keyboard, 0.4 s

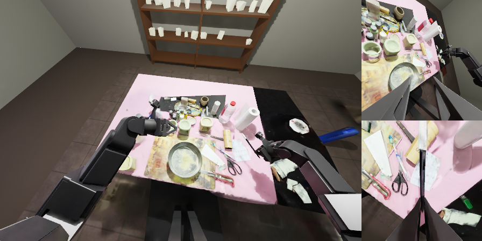R 439 628 150, -16 97 16, 85 5 53, 6. L -41 428 205, 74 63 23, 66 -65 -37, 44. Base. Camera 776, 0 87 50, 100 0 0

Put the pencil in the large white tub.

R> a46 r9 w8 i4 q3 j4 x6 L> f4 w1 x1
